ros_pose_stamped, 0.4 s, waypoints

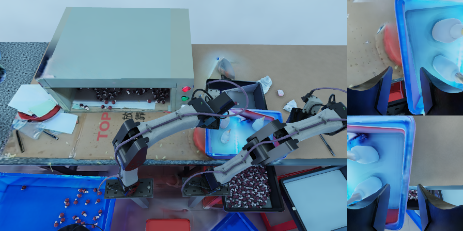R 196 -516 187, 58 8 -81, -10 -98 -17, 43. L 232 -176 174, 50 -23 -83, -23 -96 13, 44. Camera -159 -4 926, 50 -3 -87, -3 -100 2
right_pose: {position: {x: 0.1961, y: -0.5157, z: 0.1875}, orientation: {x: -0.949, y: 0.073, z: -0.301, w: 0.065}}
right_gripper: {position: 0.0434}
left_pose: {position: {x: 0.2322, y: -0.1764, z: 0.1737}, orientation: {x: 0.952, y: -0.093, z: 0.274, w: 0.096}}
left_gripper: {position: 0.0441}

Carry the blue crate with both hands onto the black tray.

right_pose: {position: {x: 0.1958, y: -0.5173, z: 0.1874}, orientation: {x: -0.948, y: 0.070, z: -0.304, w: 0.069}}
right_gripper: {position: 0.0438}
left_pose: {position: {x: 0.2321, y: -0.1763, z: 0.1858}, orientation: {x: 0.948, y: -0.090, z: 0.287, w: 0.107}}
left_gripper: {position: 0.0444}
